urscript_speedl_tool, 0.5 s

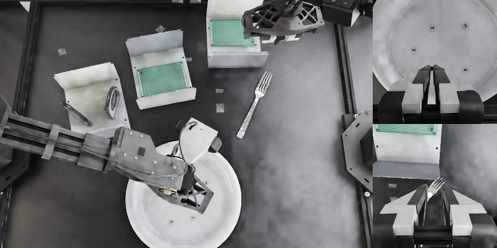R 194 660 392, 0 100 9, 100 -1 9, 19. L -15 727 75, 0 100 0, 87 0 -49, 3. Camera 788, 1 96 29, 100 -1 0

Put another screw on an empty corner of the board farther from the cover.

speedl(in_tool([-0.120, -0.023, -0.013, 0.02, -0.03, -0.23]), a=5) # right
rq_move(178) # right
speedl(in_tool([0.042, -0.101, -0.039, -0.07, 0.04, -0.26]), a=5) # left
rq_move(255) # left
